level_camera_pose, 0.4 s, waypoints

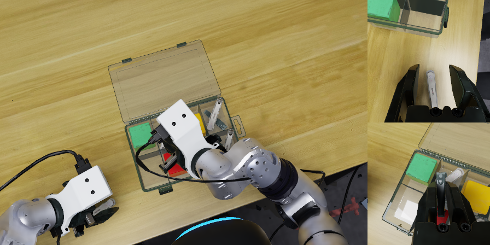R -27 837 220, -50 68 54, 76 4 65, 11. L -131 853 112, 58 76 29, 45 -1 -89, 38. Camera 918, 0 96 28, 100 0 0
R493709305450568554576504565011 L467713278558576529545499411038

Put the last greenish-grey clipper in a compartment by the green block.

R488711298449569552572500570000 L461714276557579524539500408038
